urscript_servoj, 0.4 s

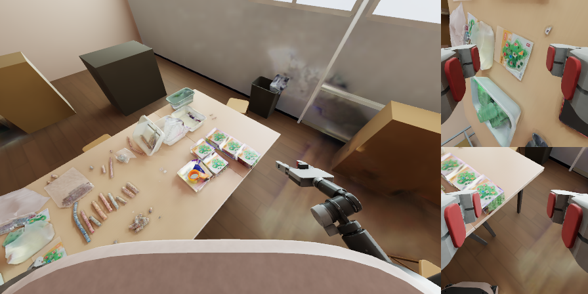R joints -108 92 -113 110 -28 -48 -155, 536 -396 327, 74 2 -67, 1 -100 -2, 105. L joints -44 -52 129 -52 70 50 -101, 72 826 129, 30 64 -71, -31 -64 -71, 106. Torso joints 382. Base. Camera 80 -1 1073, 61 0 -79, 0 -100 0
servoj([-1.8905, 1.6098, -1.9647, 1.9124, -0.4830, -0.8463, -2.6989]) # right
rq_move(2) # right
servoj([-0.7613, -0.9096, 2.2490, -0.9094, 1.2222, 0.8652, -1.7688]) # left
rq_move(0) # left
set_torso([0.382])
set_base([0.000, 0.000, 0.0000])

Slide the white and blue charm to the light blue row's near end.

servoj([-0.8667, -0.9888, 2.2873, -0.7231, 1.2858, 0.8359, -1.8418]) # left
rq_move(26) # left
